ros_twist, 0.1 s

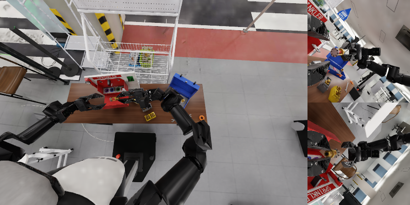R 416 -31 275, -7 97 -22, 75 20 63, 16. L 404 71 261, 19 -98 9, -74 -20 -64, 49. Camera 240 -253 854, 26 0 -97, 2 -100 0

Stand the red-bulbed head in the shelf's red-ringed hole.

right_twist: {linear: {x: 0.001, y: 0.002, z: -0.004}, angular: {x: 0.00, y: 0.00, z: 0.00}}
right_gripper: {position: 0.000}
left_twist: {linear: {x: 0.000, y: 0.000, z: 0.000}, angular: {x: 0.00, y: 0.00, z: 0.00}}
left_gripper: {position: 0.047}
